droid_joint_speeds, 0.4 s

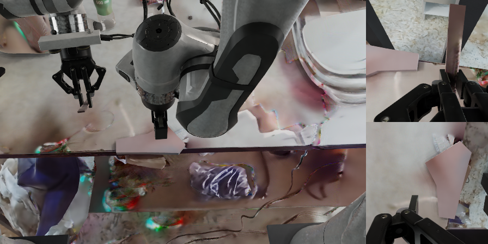R joints 34 17 4 -146 -46 170 -12, 348 19 147, 20 4 -98, -98 -7 -20, 88. L joints -19 37 12 -112 -18 106 -4, 409 205 129, -66 -10 -75, -14 99 -2, 17. Camera -108 0 833, 54 -5 -84, -5 -100 3

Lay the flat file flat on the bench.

[-0.09, 0.21, 0.15, 0.17, 0.23, -0.08, -0.10, 0.00, 0.01, -0.15, 0.08, -0.30, 0.06, 0.63, 0.17, 1.00]
